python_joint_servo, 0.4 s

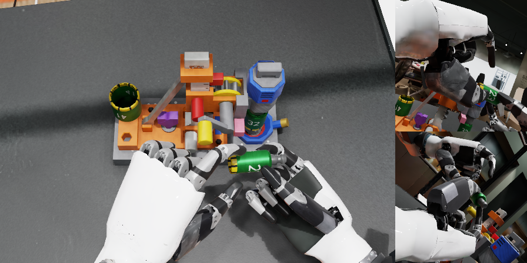R joints 3 -15 12 11 59 -3 34, 292 -62 193, 35 65 68, 89 1 -46, 22, tips 10 84 183, 0 123 182, -11 82 116, -28 85 117, -46 87 119. L joints -6 36 -32 -14 46 -15 33, 276 -30 222, 46 -84 -30, -44 8 -89, 42, tips 6 -71 186, -4 -132 182, -16 -83 118, -33 -83 117, -51 -87 118. Camera 94 36 769, 39 -5 -92, -14 -99 0
right.servo_j([0.057, -0.255, 0.212, 0.194, 1.034, -0.059, 0.591])
right.gripper.move(0.022)
right.move_thumb(0.010, 0.084, 0.183)
right.move_index(0.000, 0.123, 0.182)
right.move_middle(-0.011, 0.082, 0.116)
right.move_ring(-0.028, 0.085, 0.117)
right.move_little(-0.046, 0.087, 0.119)
left.servo_j([-0.109, 0.620, -0.558, -0.236, 0.801, -0.263, 0.583])
left.gripper.move(0.042)
left.move_thumb(0.006, -0.071, 0.186)
left.move_index(-0.004, -0.132, 0.182)
left.move_middle(-0.016, -0.083, 0.118)
left.move_ring(-0.033, -0.083, 0.117)
left.move_little(-0.051, -0.087, 0.118)

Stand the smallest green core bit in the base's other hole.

right.gripper.move(0.000)
right.move_index(0.000, 0.122, 0.182)
left.servo_j([-0.098, 0.609, -0.577, -0.233, 0.799, -0.261, 0.587])
left.gripper.move(0.039)
